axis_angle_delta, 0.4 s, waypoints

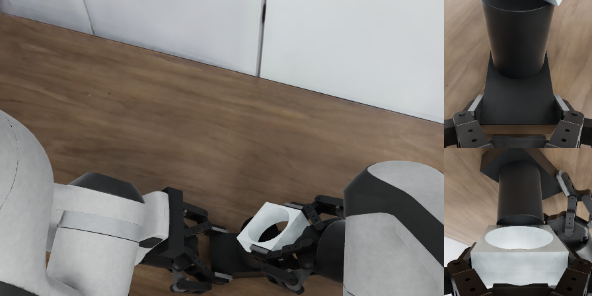R 403 -43 143, 27 73 -63, -94 35 0, 69. L 389 31 20, 28 -72 -64, -93 -37 0, 63. Camera 110 -61 833, 49 16 -86, 31 -95 0

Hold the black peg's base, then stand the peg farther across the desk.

right position: 0.7 -1.7 2.2; rotation: -0.93 0.37 -0.02 8.0; gripper: 3.0
left position: 0.0 0.0 0.0; gripper: 2.3
